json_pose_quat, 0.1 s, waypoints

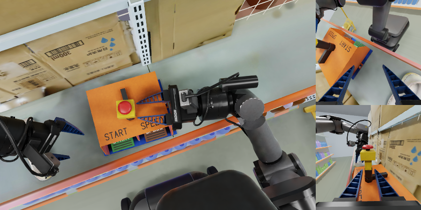R 326 15 169, 23 97 0, 97 -23 0, 35. L 307 236 114, -30 -55 -78, -55 77 -33, 81. Camera 205 11 846, 18 -6 -98, -33 -94 0
{"right": {"position": [0.326, 0.015, 0.169], "rotation": [0.438, -0.556, -0.439, -0.553], "gripper": 0.035}, "left": {"position": [0.307, 0.236, 0.114], "rotation": [0.229, 0.241, -0.912, 0.241], "gripper": 0.081}}

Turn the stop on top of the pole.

{"right": {"position": [0.326, 0.015, 0.168], "rotation": [0.438, -0.556, -0.440, -0.552], "gripper": 0.036}, "left": {"position": [0.313, 0.265, 0.110], "rotation": [0.180, 0.207, -0.940, 0.203], "gripper": 0.082}}
